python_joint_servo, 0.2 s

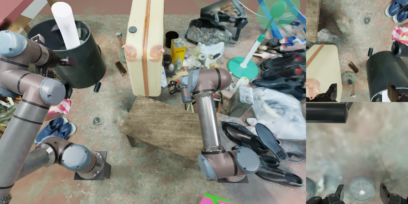R joints 97 -20 89 -178 -82 -23, 683 -136 16, 29 18 -94, -53 85 0, 65. L joints 71 -127 111 -103 -82 -15, 374 452 728, 50 -3 -86, 2 100 -2, 88. Camera -168 24 1349, 49 2 -87, 2 -100 -1
right.servo_j([1.698, -0.342, 1.562, -3.099, -1.427, -0.397])
right.gripper.move(0.065)
left.servo_j([1.238, -2.216, 1.937, -1.795, -1.430, -0.264])
left.gripper.move(0.088)

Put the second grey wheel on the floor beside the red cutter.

right.servo_j([1.696, -0.427, 1.610, -3.062, -1.426, -0.399])
right.gripper.move(0.064)
